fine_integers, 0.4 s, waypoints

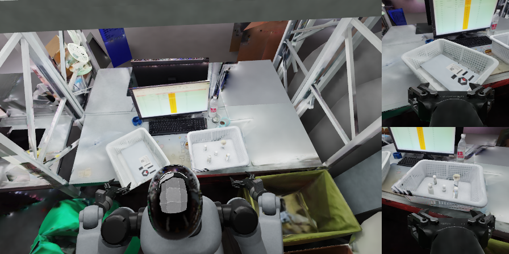R 292 -339 161, 76 23 -61, 28 -96 -1, 102. L 300 344 178, 78 -21 -59, -27 -96 -2, 102. Camera -136 -29 1316, 57 -4 -82, -7 -100 0
29151,-33885,16140,-26801,-3747,-13071,10180,29969,34387,17830,26808,-3870,13698,10180

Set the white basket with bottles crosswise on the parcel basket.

30486,-34452,16267,-26829,-3528,-12927,6003,31246,31955,17944,26835,-3466,13557,6033
